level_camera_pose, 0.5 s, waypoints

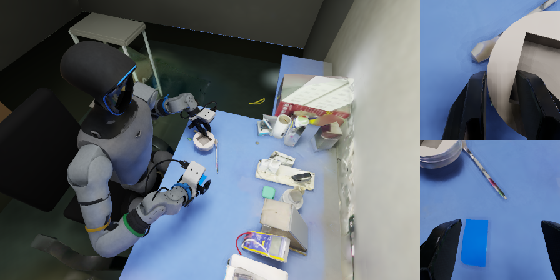R -26 660 299, 43 58 70, 84 2 -54, 57. L -5 714 527, 50 80 -34, -56 0 -83, 21. Camera 782, 1 82 57, 100 -1 0
R494665325543558570584502446057 L499678382550580466444500417021

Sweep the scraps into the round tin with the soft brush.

R497666331536557573589501455051 L497679391551581472453499412000
